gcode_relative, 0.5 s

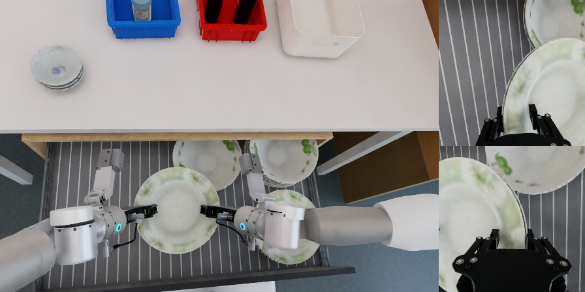R 251 74 -48, 25 36 -90, -1 -93 -37, 34. L 256 234 -51, 26 -36 -90, -1 -93 37, 36. Camera 150 195 728, 32 -18 -93, -5 -98 17

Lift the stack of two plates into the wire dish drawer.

T1 G91 G1 X-26.0 Y0.7 Z-64.9 A0.3 B0.1 C1.3 S15.5
T2 G91 G1 X-30.0 Y0.4 Z-65.5 A0.2 B0.2 C1.6 S14.5
